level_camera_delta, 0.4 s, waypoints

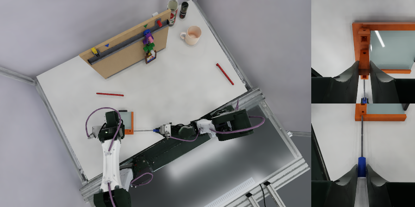R 13 928 -46, -96 27 -3, -3 0 100, 14. L -194 905 -50, -27 96 -2, -2 1 100, 18. Camera 958, 1 99 12, 100 -1 0

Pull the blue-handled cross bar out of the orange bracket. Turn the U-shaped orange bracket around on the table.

R505503500500500497486 L498500499500500500482
